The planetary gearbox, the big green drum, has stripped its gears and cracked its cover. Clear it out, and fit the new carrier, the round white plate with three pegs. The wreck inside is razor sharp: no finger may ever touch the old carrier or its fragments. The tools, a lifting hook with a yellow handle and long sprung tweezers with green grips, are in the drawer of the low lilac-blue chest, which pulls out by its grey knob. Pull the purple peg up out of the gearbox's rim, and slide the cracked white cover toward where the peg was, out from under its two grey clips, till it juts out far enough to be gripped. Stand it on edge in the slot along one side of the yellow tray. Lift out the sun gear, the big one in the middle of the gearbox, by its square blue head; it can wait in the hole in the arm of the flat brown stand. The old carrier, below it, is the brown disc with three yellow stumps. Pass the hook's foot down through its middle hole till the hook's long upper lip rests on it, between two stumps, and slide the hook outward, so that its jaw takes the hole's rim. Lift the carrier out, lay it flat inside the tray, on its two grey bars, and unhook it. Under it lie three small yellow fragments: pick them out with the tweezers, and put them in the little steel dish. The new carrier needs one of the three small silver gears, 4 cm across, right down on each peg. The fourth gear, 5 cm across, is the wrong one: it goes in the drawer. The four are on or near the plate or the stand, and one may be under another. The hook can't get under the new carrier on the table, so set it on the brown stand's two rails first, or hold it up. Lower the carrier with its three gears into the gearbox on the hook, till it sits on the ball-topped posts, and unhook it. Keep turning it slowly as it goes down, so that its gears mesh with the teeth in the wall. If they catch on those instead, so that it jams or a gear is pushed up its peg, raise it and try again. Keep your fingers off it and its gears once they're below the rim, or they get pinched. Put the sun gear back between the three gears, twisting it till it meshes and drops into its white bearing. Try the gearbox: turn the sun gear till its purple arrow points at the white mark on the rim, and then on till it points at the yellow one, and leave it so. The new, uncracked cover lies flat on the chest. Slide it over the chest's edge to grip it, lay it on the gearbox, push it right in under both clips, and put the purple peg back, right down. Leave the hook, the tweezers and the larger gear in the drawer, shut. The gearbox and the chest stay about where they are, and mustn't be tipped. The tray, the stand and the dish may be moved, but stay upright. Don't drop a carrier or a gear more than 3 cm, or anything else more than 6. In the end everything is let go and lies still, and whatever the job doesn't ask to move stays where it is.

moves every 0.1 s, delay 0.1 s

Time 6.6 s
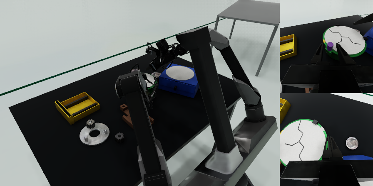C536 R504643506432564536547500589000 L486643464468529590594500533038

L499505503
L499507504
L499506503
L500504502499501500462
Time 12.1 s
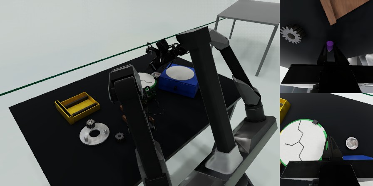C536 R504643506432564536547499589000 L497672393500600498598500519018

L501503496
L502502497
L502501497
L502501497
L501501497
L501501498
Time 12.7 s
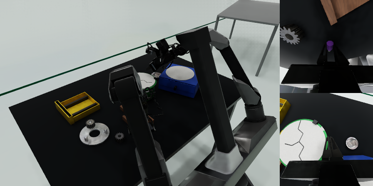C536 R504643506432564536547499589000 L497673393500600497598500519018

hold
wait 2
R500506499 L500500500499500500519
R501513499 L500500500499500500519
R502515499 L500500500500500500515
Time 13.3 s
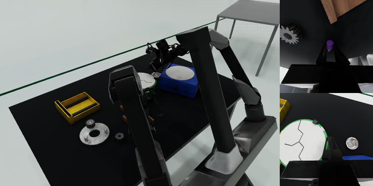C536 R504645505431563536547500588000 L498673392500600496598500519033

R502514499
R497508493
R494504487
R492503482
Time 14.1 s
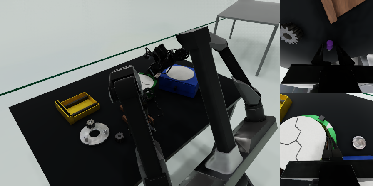C536 R501648498432564536546499589000 L498673392500600496598500519035

R496502491
R497501492
R496501492
R495501490
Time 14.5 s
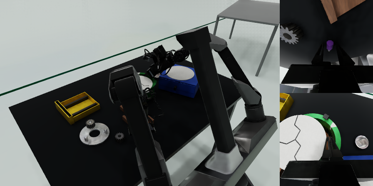C536 R500648496432564536546499589000 L498673392500600496598500519035

R495501490
R496501492
R497501495
R498500497
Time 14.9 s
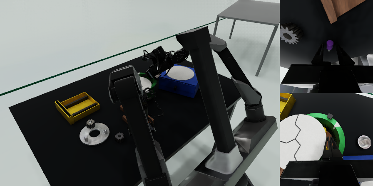C536 R499649493432564536546499589000 L498673392500600496598500519035

R499500498
R499500498
R499500498
hold
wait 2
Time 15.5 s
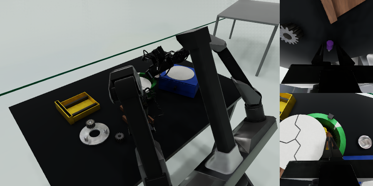C536 R499649493432564536546499589000 L498673392500600496598500519035

hold
L500488500
L500476500
L497471507505504502500
L494473511510508503500
L493479513513512504500
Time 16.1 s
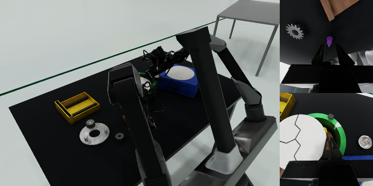C536 R499649493432564536546499589000 L497665393499600500599501513035

L491483514514513505500
L491486515515513505500
L490487515514513506500
L489488515514513506500
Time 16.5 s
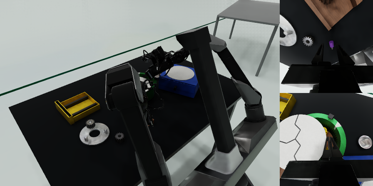C536 R499649493432564536546499589000 L494659400495598520599507492035

L489490515514513506500
R502495504 L489491516514512506500
R504489508 L489491516513512506500
R506480508499502500514 L488492517513513506500
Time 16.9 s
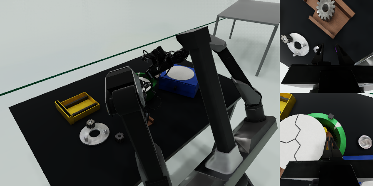C536 R499648493433565535546499589000 L490655407493591540595519474035

R506472507498505500506 L488493517513512507500
R508474504494511500500 L487494517513512507500
R510479500491514500500 L488495517513513507500
R514487498491515498506 L487495517513512507500
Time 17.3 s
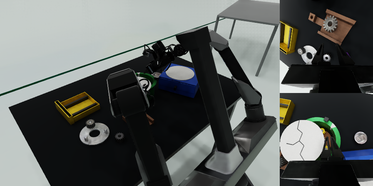C536 R502641494439569538558506581003 L486652415495581559585534460035

R516489498491515498506 L488496517512512507500
R519491496491515498507 L488498517512512507500
R521492496491516498505 L489499517512512507500
R522494495490515497507 L489501516511511507500
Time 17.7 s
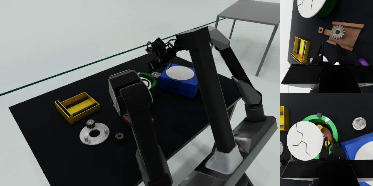C536 R509640492451577541576514564011 L482649423501567574572551453035

R522495495490515497505 L489501516511512507500
R523495494491516497506 L489501516511512507496
R524496493491515497500 L489502515511512507500
R525498493491515497506 L490502515512512507500
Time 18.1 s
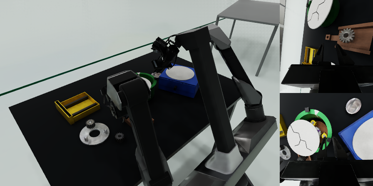C536 R519639489464585538589518542019 L479647430510553584557566451032

R526498493491516497500 L490502516512512507500
R525497492491515497506 L490502516512512507500
R524497492491515497500 L490502515512512507500
R523497493491515497506 L491503515512512507500
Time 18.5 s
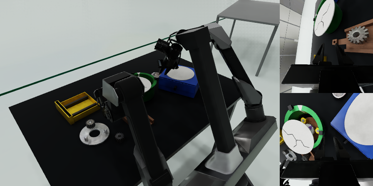C536 R529640486478591534597518516026 L476646436522538590540580456032

R523498492491515497500 L492503515512511507500
R522500492491516497505 L493504514512511507500
R521500491490516496500 L494504513512512507500
R518500493491515496500 L495505513512512507500
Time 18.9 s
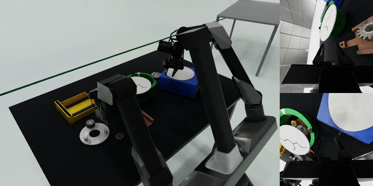C536 R538639482489596524599514490032 L475645441535523591524591467032

R516502495491515496500 L495505513512512507500
R514507496491516495500 L496506512512512507500
R512508497491517495500 L497506512513512507500
R509511498492515495500 L498507512513512507500
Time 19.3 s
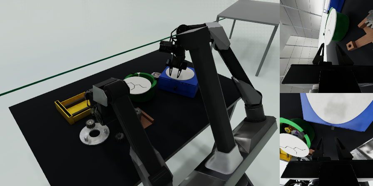C536 R543641479498599513594506466032 L474645446550510586510598482032

R507513499493513495500 L499509511513512507500
R504514500496507496500 L500509509508508504500
R502513502 L501509507504504502500
R501511502 L502506505502503501500
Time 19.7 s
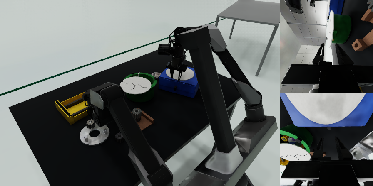C536 R544645479504600507590500456032 L474647450559504580502600494032

R502509501 L503504505502502501500
R502507501 L503503505502502501500
R502507502 L503503505
R501505503 L503503504502502501500
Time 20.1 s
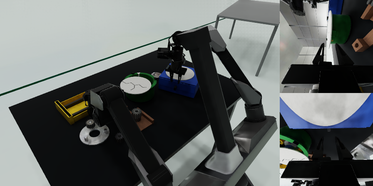C536 R544650479505600507590498456032 L475648451561503579500600497032

R501503502 L503502503
R501500502 L502502502
R501499502
R501498502
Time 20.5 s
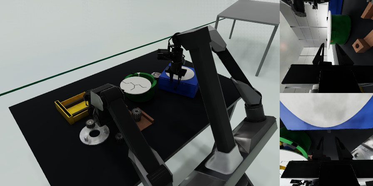C536 R544651479505600507590498456032 L475648452562502578499600498032

R501498502
R501498502
R501499502
hold
hold
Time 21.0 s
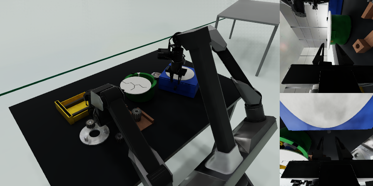C536 R545650479505600507590499455032 L476648452562502578499600498032

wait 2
R501507501500500501500
R502515501
R504518501500500501500 L506501507
R504516501 L511501512
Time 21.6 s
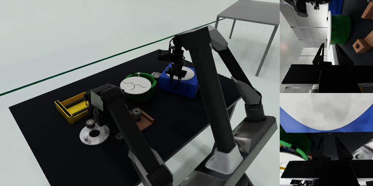C536 R545655480503600507590500456032 L476648453563502578499600499032

R503509501 L510501510
R502508501 L507501509500499499500
R501508501 L506501509
R501509501 L507501508
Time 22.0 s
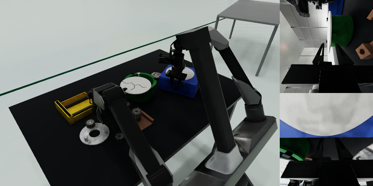C536 R546659480502600507590501456032 L480649457562501578499600499032

R501506500 L505501505
R501506500 L503501505
R501506500 L504501506
R500507501 L504500506
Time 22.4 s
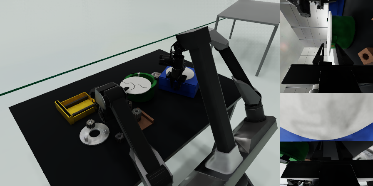C536 R546661480502600507590501456032 L482649459562501578500600499032

R500507501 L505500506
R501506500 L503501505
R501504500499500500469 L501501502500500500468
R500502500499500500469 L499501501500500500468
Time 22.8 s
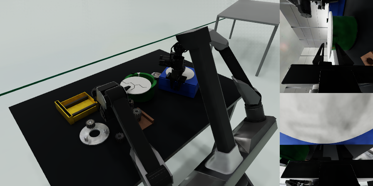C536 R546663480502600506590501456018 L483649461562501578500600499018

R500501500500500499482 L499501500500500500482
R500501500500500499489
R500501500500500499489
R500500500500500500489
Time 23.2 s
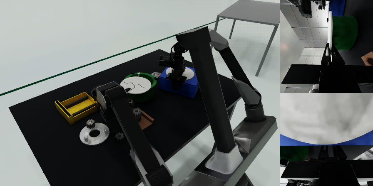C536 R546663481502600506590501456012 L483648461563501578499600499004

hold
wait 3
L498494498
L496487495
L492481493499498498497
